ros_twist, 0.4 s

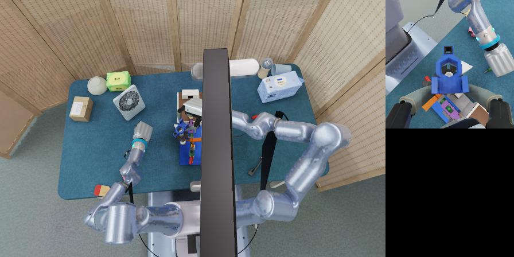R 339 28 366, -37 46 -81, 75 66 3, 35, tips 3 71 132, 5 129 139, -7 87 84, -25 86 81, -44 91 80. L 421 250 42, 10 26 -96, 93 -38 -1, 19, tips -1 72 135, 1 116 142, 11 83 87, 29 84 82, 48 90 80. Camera -38 22 1253, 37 -2 -93, -8 -100 -1

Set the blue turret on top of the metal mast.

right_twist: {linear: {x: 0.006, y: -0.011, z: -0.036}, angular: {x: -0.03, y: -0.01, z: -0.04}}
right_gripper: {position: 0.000}
right_thumb: {thumb_x: 0.000, thumb_y: 0.000, thumb_z: 0.000}
right_index: {index_x: 0.000, index_y: 0.000, index_z: 0.000}
right_middle: {middle_x: 0.000, middle_y: 0.000, middle_z: 0.000}
right_ring: {ring_x: 0.000, ring_y: 0.000, ring_z: 0.000}
right_little: {little_x: 0.000, little_y: 0.000, little_z: 0.000}
left_twist: {linear: {x: 0.000, y: 0.000, z: 0.000}, angular: {x: 0.00, y: 0.00, z: 0.00}}
left_gripper: {position: 0.025}
left_thumb: {thumb_x: 0.000, thumb_y: 0.000, thumb_z: 0.000}
left_index: {index_x: 0.000, index_y: 0.000, index_z: 0.000}
left_middle: {middle_x: 0.000, middle_y: 0.000, middle_z: 0.000}
left_ring: {ring_x: 0.000, ring_y: 0.000, ring_z: 0.000}
left_little: {little_x: 0.000, little_y: 0.000, little_z: 0.000}
